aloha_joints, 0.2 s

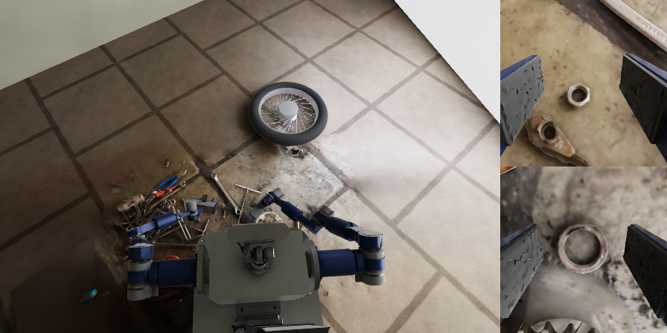R joints -59 104 51 -30 16 48 -18, 421 -27 30, 17 19 -97, 76 -64 1, 57. L joints -110 -68 163 -73 -165 -40 105, 501 246 67, 62 -14 -77, -22 -98 0, 54. Camera -140 31 1600, 49 -3 -87, -6 -100 0
[-1.928, -1.187, 2.853, -1.267, -2.873, -0.693, 1.829, 0.63, -1.029, 1.806, 0.887, -0.520, 0.272, 0.839, -0.306, 0.67]

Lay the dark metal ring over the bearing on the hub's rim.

[-1.928, -1.187, 2.853, -1.267, -2.873, -0.693, 1.829, 0.63, -1.020, 1.818, 0.904, -0.479, 0.268, 0.814, -0.323, 0.66]
